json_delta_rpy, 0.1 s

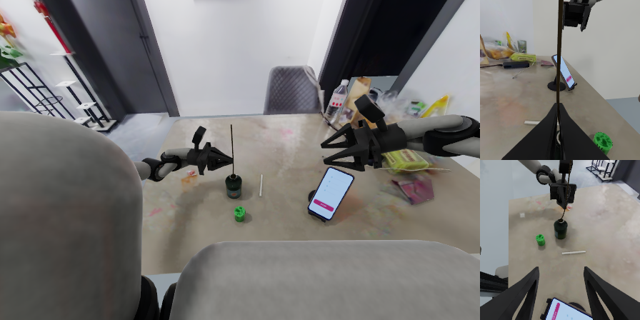R 354 -158 268, 20 83 -53, 97 -23 1, 56. L 429 91 164, -16 -99 1, -98 16 9, 3. Base. Camera 64 58 543, 70 0 -72, -1 -100 -1

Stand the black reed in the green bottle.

{"right": {"grip": 0.63}, "left": {"position": {"x": -1.5, "y": 0.5, "z": -6.5}, "grip": 0.00}}
